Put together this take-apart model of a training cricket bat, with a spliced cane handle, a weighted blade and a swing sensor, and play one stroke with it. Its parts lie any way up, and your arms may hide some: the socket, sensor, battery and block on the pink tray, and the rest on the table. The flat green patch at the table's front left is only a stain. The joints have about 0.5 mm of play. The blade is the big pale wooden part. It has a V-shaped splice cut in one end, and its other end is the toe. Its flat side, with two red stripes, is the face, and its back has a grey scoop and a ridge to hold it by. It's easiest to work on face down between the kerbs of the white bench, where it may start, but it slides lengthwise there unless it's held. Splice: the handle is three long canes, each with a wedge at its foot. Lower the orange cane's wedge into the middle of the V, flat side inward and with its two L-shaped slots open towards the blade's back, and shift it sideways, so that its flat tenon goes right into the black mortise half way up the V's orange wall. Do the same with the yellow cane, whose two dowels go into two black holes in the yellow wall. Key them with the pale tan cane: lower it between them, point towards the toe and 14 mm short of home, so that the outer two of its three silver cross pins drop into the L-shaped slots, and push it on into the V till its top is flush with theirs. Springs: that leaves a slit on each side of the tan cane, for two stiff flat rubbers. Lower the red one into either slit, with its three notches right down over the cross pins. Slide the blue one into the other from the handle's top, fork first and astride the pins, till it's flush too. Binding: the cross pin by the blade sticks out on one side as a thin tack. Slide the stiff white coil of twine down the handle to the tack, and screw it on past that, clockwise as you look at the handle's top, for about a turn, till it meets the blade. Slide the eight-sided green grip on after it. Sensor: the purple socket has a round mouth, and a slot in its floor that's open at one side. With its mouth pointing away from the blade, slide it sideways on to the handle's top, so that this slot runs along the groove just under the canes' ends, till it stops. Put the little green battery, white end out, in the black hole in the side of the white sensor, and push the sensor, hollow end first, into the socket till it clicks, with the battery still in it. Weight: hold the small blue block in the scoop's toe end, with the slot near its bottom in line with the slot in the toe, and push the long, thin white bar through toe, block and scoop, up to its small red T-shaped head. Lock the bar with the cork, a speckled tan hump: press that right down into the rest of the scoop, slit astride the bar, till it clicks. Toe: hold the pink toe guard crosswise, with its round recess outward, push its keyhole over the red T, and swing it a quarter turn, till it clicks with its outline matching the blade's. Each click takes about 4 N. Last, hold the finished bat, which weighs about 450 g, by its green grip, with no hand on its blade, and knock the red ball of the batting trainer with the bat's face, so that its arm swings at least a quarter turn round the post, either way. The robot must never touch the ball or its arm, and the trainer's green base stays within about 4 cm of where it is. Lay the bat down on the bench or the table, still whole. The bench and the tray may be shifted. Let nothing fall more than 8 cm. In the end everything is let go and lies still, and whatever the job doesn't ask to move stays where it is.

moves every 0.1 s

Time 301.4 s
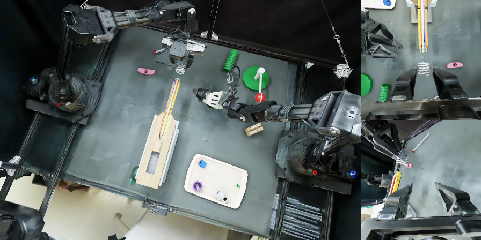C575 R518717337435548559568572516061 L500708354488586450403500524032

R499508499 L499498491
R498508498 L499496493
R498507498 L500494496
R498507498 L500494498
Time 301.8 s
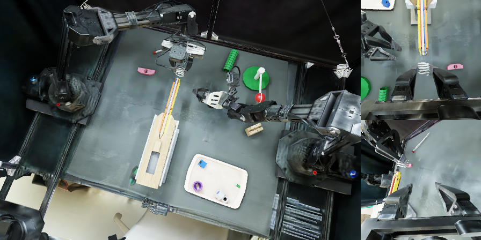C575 R518717337435548559568571517061 L499709352486585450403499525032

R498507498 L501492499
R498507498 L501492499
R498507498 L501492499
R498507498 L501492499
R499506499 L501492499
R498503498 L501492499
